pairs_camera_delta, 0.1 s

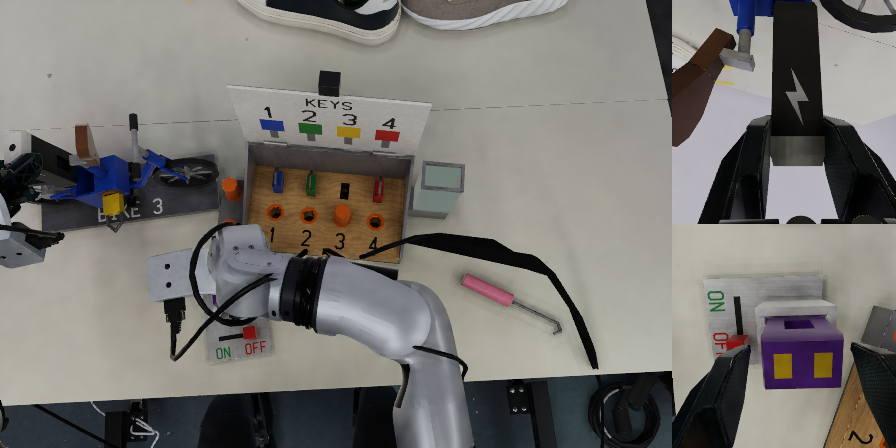R -136 79 752, -26 29 92, -15 -95 26, 59. L -358 -70 696, 9 -51 86, -95 20 22, 26. Camera 835, 0 -27 -96

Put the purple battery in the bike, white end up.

R: position x=-2 y=+2 z=+1 rotation rx=+0.1 ry=-0.5 rz=-0.4 grip=-40 | L: position x=+0 y=+0 z=+0 grip=-26
